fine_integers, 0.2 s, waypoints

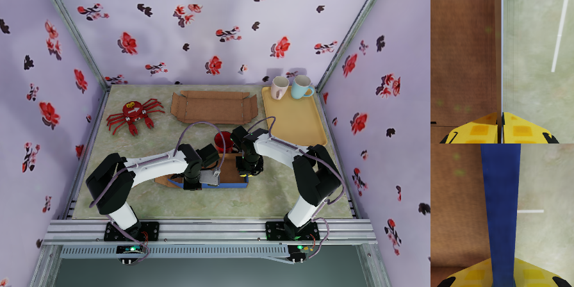R 219 -139 42, -8 2 -100, 1 -100 -2, 8. L 172 72 53, 4 0 -100, -100 -1 -4, 2. Camera -174 2 949, 51 -1 -86, -1 -100 1
21875,-13941,4241,-31190,-102,1241,842,17178,7222,5315,-22103,21977,-470,238

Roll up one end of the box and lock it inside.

22727,-13966,3524,-31361,-88,656,0,16801,7628,4459,-22131,21963,-48,221
